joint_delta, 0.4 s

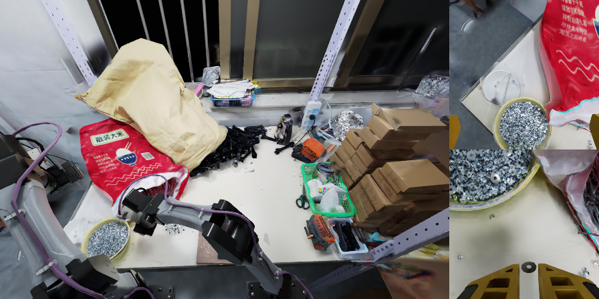R joints 64 124 100 -37 -6 -11, 216 257 93, 12 49 -87, 97 -23 0, 10. L joints 42 81 106 -78 0 0, 236 443 354, 46 41 -79, 67 -74 0, 93. Camera -91 -50 827, 69 -1 -72, -3 -100 -1

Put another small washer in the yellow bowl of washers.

R562591641546538584494
